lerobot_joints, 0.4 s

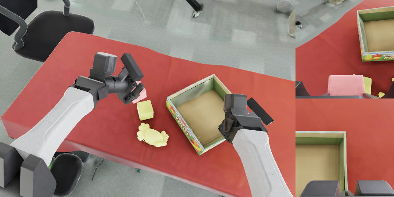R joints 9 120 100 -47 28 49, 470 -225 86, 41 -41 -81, -71 -70 -1, 2. L joints -4 113 97 -28 27 33, 515 161 159, 61 -50 -61, -70 -70 -12, 49. Camera 151 2 770, 49 14 -86, 28 -96 0
{"right_j1.pos": 9.4, "right_j2.pos": 119.5, "right_j3.pos": 99.9, "right_j4.pos": -47.4, "right_j5.pos": 28.2, "right_j6.pos": 49.0, "right_grip.pos": 3, "left_j1.pos": -3.5, "left_j2.pos": 113.2, "left_j3.pos": 96.9, "left_j4.pos": -27.7, "left_j5.pos": 27.3, "left_j6.pos": 32.8, "left_grip.pos": 67}

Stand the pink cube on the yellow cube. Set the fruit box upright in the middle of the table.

{"right_j1.pos": 12.8, "right_j2.pos": 121.7, "right_j3.pos": 104.0, "right_j4.pos": -49.1, "right_j5.pos": 29.0, "right_j6.pos": 53.2, "right_grip.pos": 0, "left_j1.pos": -5.8, "left_j2.pos": 118.7, "left_j3.pos": 104.9, "left_j4.pos": -38.7, "left_j5.pos": 33.2, "left_j6.pos": 42.2, "left_grip.pos": 9}
